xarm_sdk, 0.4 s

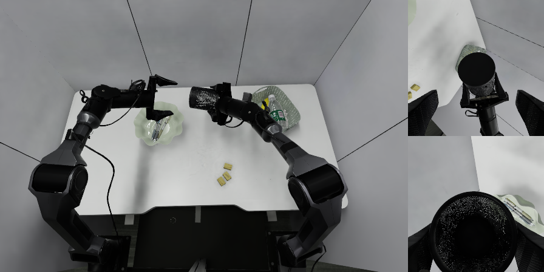R 484 -62 222, 64 52 -56, -71 13 -69, 81. L 465 82 266, 31 -83 -46, 57 -22 79, 99. Camera 17 -36 899, 43 1 -90, -2 -100 -2
right.set_servo_cartesian([483.7, -62.2, 222.0, -128.8, 27.1, -71.0])
right.set_gripper_position(686)
left.set_servo_cartesian([464.5, 81.8, 266.1, 120.2, 24.0, 33.8])
left.set_gripper_position(844)

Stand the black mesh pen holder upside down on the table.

right.set_servo_cartesian([472.3, -59.3, 235.2, -130.1, 32.7, -73.8])
right.set_gripper_position(628)
left.set_servo_cartesian([467.1, 60.8, 268.8, 118.7, 29.1, 31.4])
left.set_gripper_position(849)
